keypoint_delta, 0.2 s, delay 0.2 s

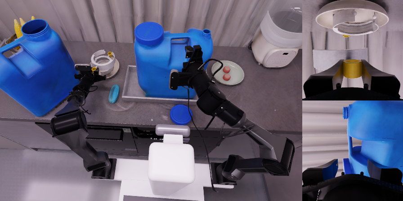R 129 457 467, -16 19 97, 2 98 -19, 62. L -321 726 644, 6 31 95, -100 0 7, 28. Camera 857, -1 85 52, 100 1 0

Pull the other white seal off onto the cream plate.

L501519505526501498471501502
